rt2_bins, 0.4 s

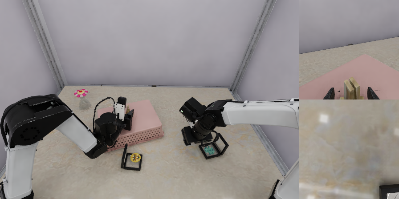R 271 -183 62, 33 4 -94, 19 -98 2, 61. L 392 103 118, 95 -32 -7, -32 -95 -1, 42. Camera -170 11 650, 77 -1 -64, 0 -100 2

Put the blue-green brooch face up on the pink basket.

0 117 113 131 126 112 75 90 109 141 131 129 129 131 142
